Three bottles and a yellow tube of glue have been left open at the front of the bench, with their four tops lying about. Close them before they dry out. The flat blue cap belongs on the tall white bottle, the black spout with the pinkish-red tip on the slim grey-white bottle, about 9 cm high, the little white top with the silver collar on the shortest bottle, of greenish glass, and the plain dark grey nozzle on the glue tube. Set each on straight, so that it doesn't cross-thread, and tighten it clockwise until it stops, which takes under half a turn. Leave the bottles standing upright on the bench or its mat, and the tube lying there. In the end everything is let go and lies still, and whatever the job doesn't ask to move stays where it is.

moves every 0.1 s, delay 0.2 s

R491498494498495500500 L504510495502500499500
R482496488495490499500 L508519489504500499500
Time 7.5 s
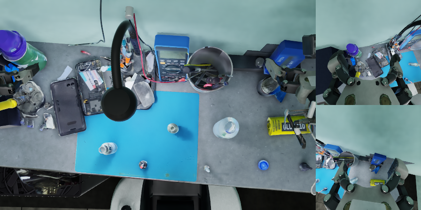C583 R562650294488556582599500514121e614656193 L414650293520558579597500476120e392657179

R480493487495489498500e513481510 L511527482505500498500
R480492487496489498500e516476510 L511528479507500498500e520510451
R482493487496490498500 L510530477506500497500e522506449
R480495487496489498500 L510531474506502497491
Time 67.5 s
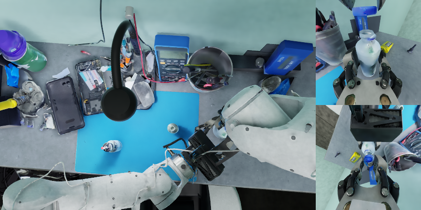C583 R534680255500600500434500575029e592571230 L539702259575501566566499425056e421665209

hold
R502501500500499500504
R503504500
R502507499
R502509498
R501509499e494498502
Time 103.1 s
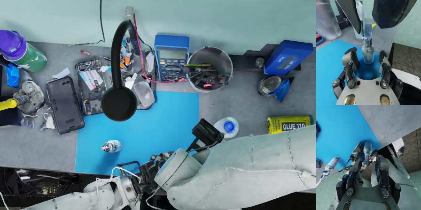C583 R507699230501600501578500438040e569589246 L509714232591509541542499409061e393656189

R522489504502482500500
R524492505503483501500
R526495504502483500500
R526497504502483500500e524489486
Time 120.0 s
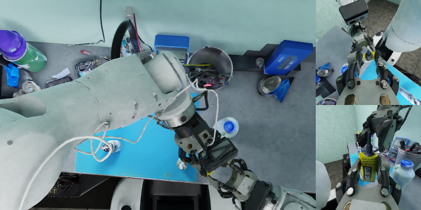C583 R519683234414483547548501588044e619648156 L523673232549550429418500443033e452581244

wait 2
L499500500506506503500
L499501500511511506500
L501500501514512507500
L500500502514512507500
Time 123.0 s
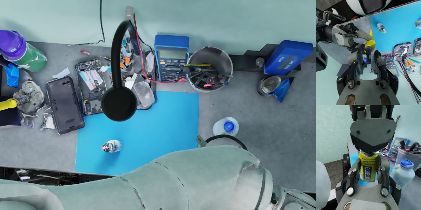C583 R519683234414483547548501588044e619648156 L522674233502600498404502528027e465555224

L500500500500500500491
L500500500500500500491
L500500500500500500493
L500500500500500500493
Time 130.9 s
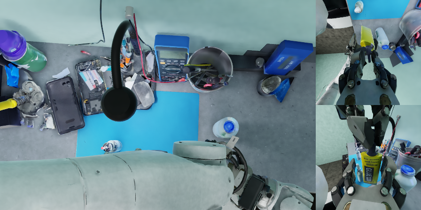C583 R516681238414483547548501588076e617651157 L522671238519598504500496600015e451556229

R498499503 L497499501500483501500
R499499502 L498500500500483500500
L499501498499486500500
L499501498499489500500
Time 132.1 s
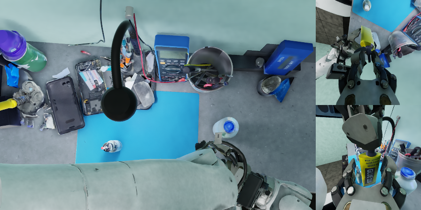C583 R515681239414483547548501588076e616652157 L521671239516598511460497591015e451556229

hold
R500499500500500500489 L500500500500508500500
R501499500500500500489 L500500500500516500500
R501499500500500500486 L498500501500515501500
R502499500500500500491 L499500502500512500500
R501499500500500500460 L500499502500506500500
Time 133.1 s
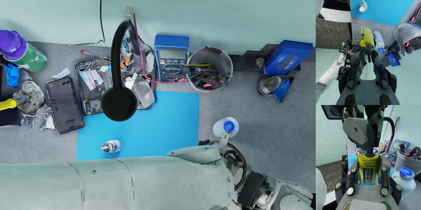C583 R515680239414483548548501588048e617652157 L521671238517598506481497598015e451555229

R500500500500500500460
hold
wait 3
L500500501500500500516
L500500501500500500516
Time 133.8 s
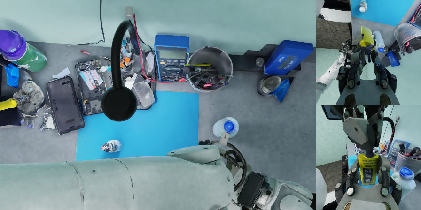C583 R515680239414483548548501588048e617652157 L521671238517598506481497598015e451555229

L500501500500500500511
hold
hold
hold
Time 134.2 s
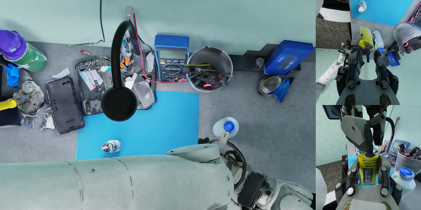C583 R515680239414483548548501588048e617652157 L521671239517598507481497598030e451556229

hold
L500501498497495505500
L500501498495490511500
L504499499494488511500
L504499499493488511500
L503500500495470505500
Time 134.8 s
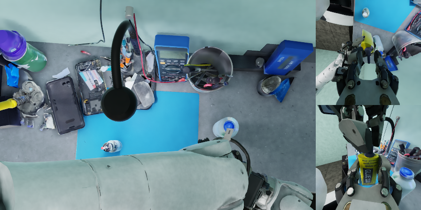C583 R515680239414483548548501588048e617652157 L520671238506600502472500596030e455557229

L504500501499451500500e493513513
L501500500500451500500e488514515
L501500497499456500500
L501500498499466500500
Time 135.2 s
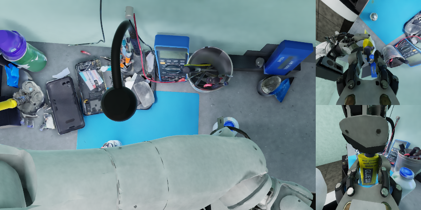C583 R515680239414483548548501588048e617652157 L521671238500600498427501568030e457561232

L501500498499474499500
L501499498499483499495e503492494
L501499498499491499495e510483486
L499499504502496501491
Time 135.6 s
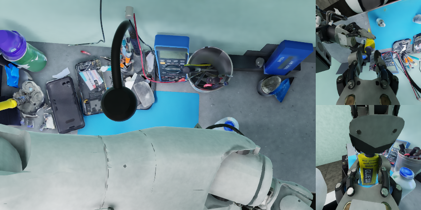C583 R515680239414483548548502588048e617652157 L521671237502600497404502527030e454566236

L499500502501499501491
L500500501500500500491
L500499501500500500491
L501499501500500499492
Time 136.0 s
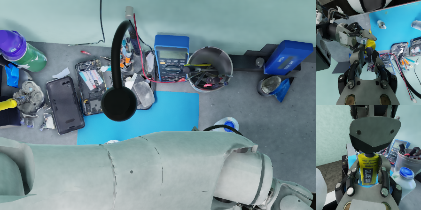C583 R515680239414483548548502588048e617652157 L521671237501600498402502521018e456562233

L501499501500500499493
L501499500500500499495
L501499500500500500495
L501500501500500500506
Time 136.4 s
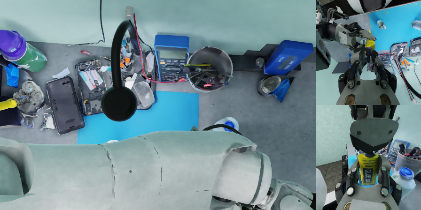C583 R515680239414483548548502588048e617652157 L521671237502600498402502521015e456562233

hold
hold
hold
L500500500500512500500
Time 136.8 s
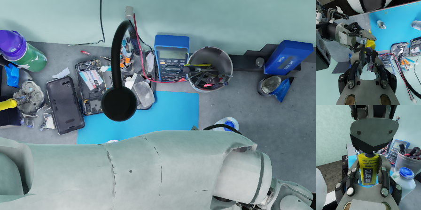C583 R515680239414483548548502588048e617652157 L521671237501600498402502521015e456562233

L500500500500523500500
L500500500500525500500
L499502500500526500500e507491491
L499501500500526500500e506493492
L499500500500526500500
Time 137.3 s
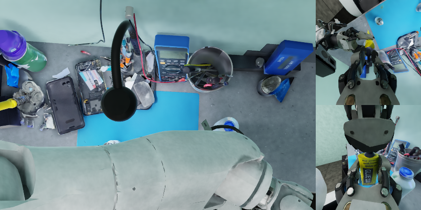C583 R515680239414483548548501588048e617652157 L521671238501600497414502551015e457561232

R500498499 L499500500500526500500
L499501499500526500500
L499501499500526501500
L499501499500526501500e499504504
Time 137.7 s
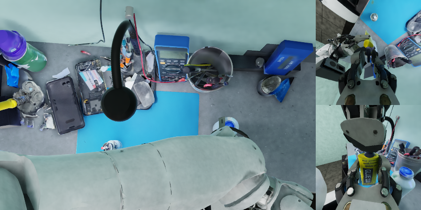C583 R516681239414483548548501588048e617651157 L521671238501600497441503581015e459559230

L499501499500526500500e496505506
L499501499500525500500
L498500499500525501500
L498500499500526501500
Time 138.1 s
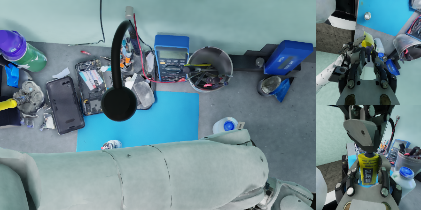C583 R515681239414483548548501588048e617651157 L521671238500600497473503596015e459560231

L498500500500526501500e496506506
L498501500500526501500e495507508
L498501500500525500500
L498501500500525500500
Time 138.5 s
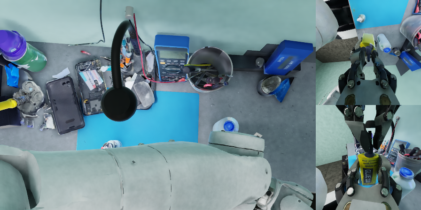C583 R515680239414483548548501588048e617651157 L521671238498600498518502598015e458560231

L497501500500525501500
L497501500500526501500
L498501500500514500500
L498501500
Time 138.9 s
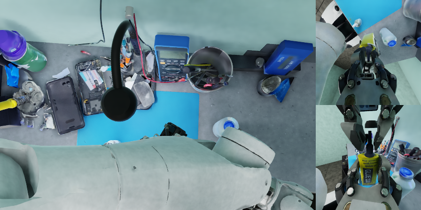C583 R515680239414483548548501588048e617651157 L521671238498600499555502584015e457562233

L499502500
L499502500
L500500500
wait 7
R499500499500491500490 L500500500500502500500
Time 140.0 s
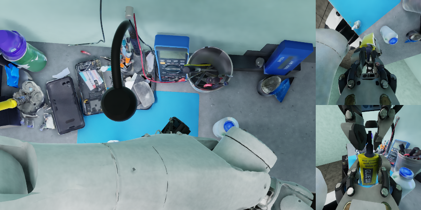C583 R516680239414483548548501588048e617651158 L521671238498600499560502580015e457562233

R498500497500483500490 L500500500500503500500
R500500499501480499490 L501500501500504499500
R500500498501480499490 L500500501500504499500
R500499500501489499490 Le502497497
R500499502 Le503496496
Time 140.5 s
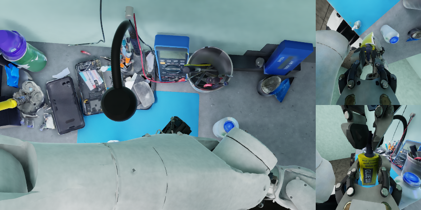C583 R515680237406483530530503595048e618652164 L521671237498600498563503577015e456563234

hold
hold
hold
L500500500500500501517
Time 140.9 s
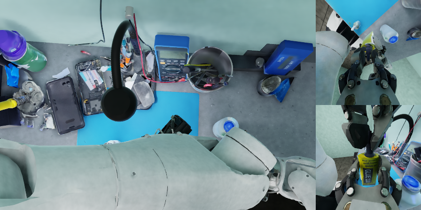C583 R515680237404484521521501598048e618653168 L521671238499600499565502576015e457562233

L500500500500500500517
L500500500500500500511
hold
hold
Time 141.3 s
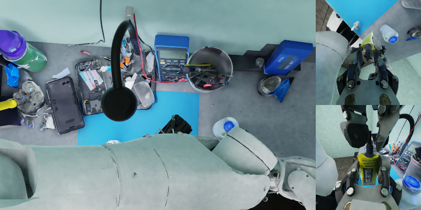C583 R515680237403484520520502598048e618653168 L521671238498600499565502576030e457562233

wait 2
L500501500500477500500
L500501500500453500500
L498501502501447501500
L497501501500447501500
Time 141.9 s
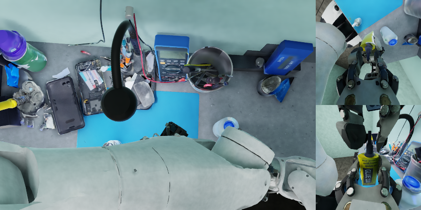C583 R515680237403484520520502598048e618653168 L522671237499600498552502585031e458561232

L498501500500447501500e493506507
L498501501500447500500e490510511
L500501497499470499494
L500500498500494500494
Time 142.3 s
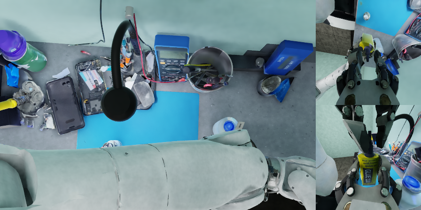C583 R515680237403484520520502598048e618653168 L521671238500600498463502593031e457560232

hold
hold
hold
hold
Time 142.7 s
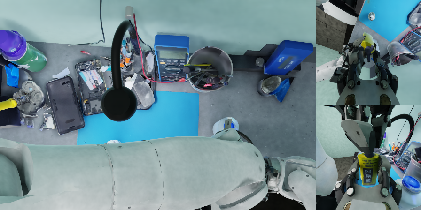C583 R515680237403484520520502598048e618653168 L521671238501600498449502586025e456562233

L500500500500500500493
L500500500500500500493
L500500500500500500487
L500500500500500500489
L500500500500500500491
L500500500500500500495
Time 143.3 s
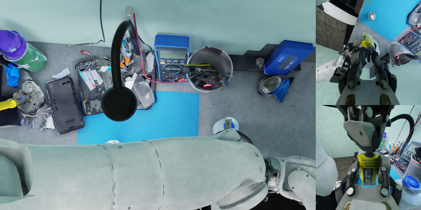C583 R515680237403484520520502598048e618653168 L521671238501600498449502586015e456562233

L500500500500500500495
L500500500500500500494
hold
hold
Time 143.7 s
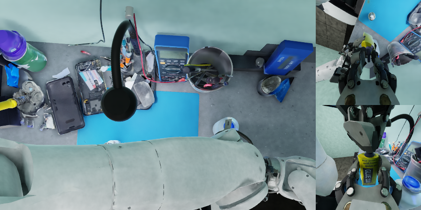C583 R515680237403484520520502598048e618653168 L521671238501600498449502586015e456562233

hold
L500500500500511500490
L500500500500522500490
L500500500500500500490
L500500500500500500490
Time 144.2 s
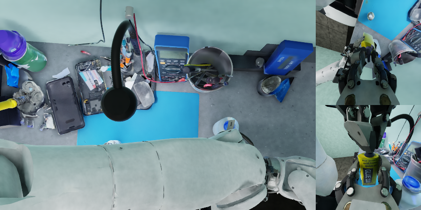C583 R515680237403484520520502598048e618653168 L521671238500600498459502591015e456561233

L500500500500507500490
hold
hold
hold
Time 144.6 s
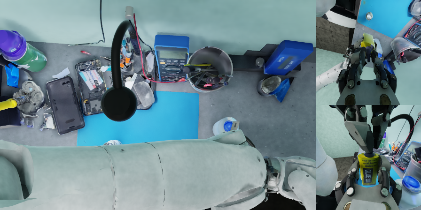C583 R515680237403484520520502598048e618653168 L521671238500600498463502593015e456561233

L500500500500500500524
L500500500500500500524
L500500500500500500518
hold
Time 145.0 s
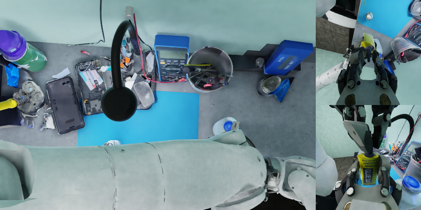C583 R515680237403484520520502598048e618653168 L521671238500600498464502593020e456561233

hold
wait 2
R500509498499500496490 L494493501
R501519496499500491490 L487487501
R510524490498499487490 L481479502
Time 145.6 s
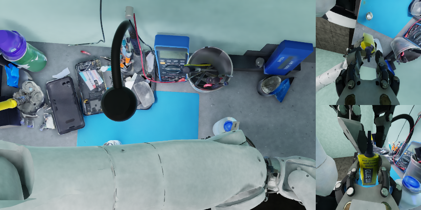C583 R515680237403484520520502598048e618653168 L521671238500600498464502593038e456561233

R519524486497499485490 L476475502
R516516490498499489490 L483481502
R517509490498498490490 L481483502
R522506489498498488490 L475481502
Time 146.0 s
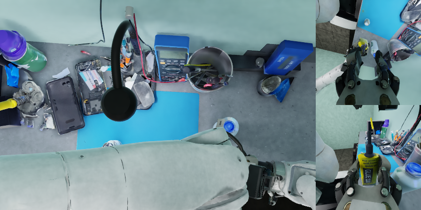C583 R519689235402501520520500598048e622647168 L513664238500600498464502593038e448556230

R525507487498498487490 L473480504
R525507490498498488490 L471482504
R527508494498498487490 L468483504
R526508497498498488490 L470485504
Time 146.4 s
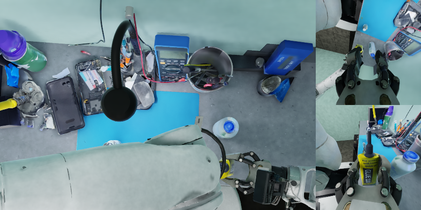C583 R529692231403518518518498598048e630632171 L503655239500600498464502593038e436551225

R527509501498497487490e508462522 L470486504501500500500
R530511506498497485490 L468487504
R524508507499497488490 L475490503
R523509510499497488490e500475520 L478493502
